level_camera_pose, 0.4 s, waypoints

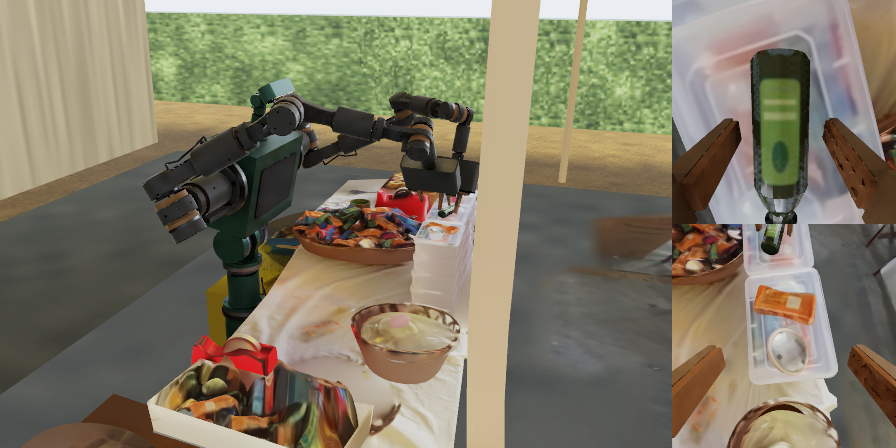R 264 544 1678, 23 82 53, 92 1 -40, 67. L 336 636 1885, -18 95 -25, -81 1 58, 44. Camera 906, 0 34 94, 100 0 0
R566636669523582553592501460067 L584659721482595475419501558044

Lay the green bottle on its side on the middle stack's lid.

R566636669523582553592500460067 L585648722482595475419500558044
